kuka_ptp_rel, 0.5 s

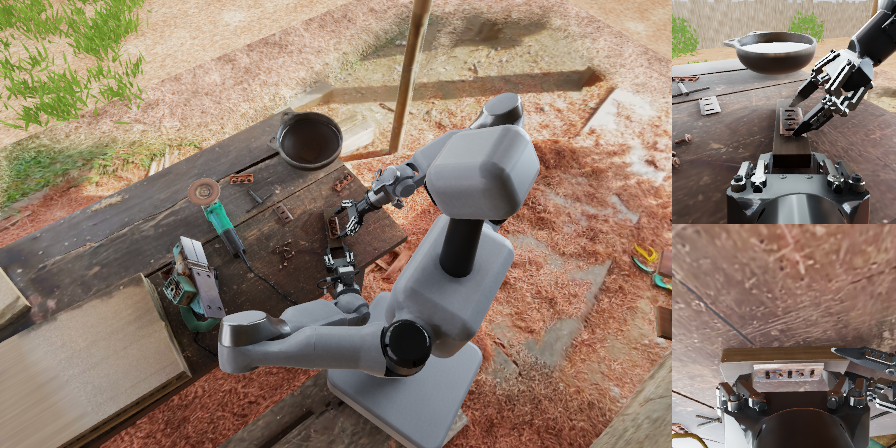R joints -142 -12 87 134 -95 26 -16, 395 -113 30, 50 48 -72, -69 72 1, 83. L joints 151 57 -67 -133 -71 -24 -56, 355 -62 12, 63 -67 -40, -73 -68 0, 46. Camera 2 469 1228, 28 -43 -86, -83 -56 1

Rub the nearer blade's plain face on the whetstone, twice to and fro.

R: PTP_REL {A1 0.53, A2 1.37, A3 0.00, A4 -2.81, A5 -2.39, A6 -0.11, A7 4.69}
R: GRIP(76.5)
L: GRIP(0.6)
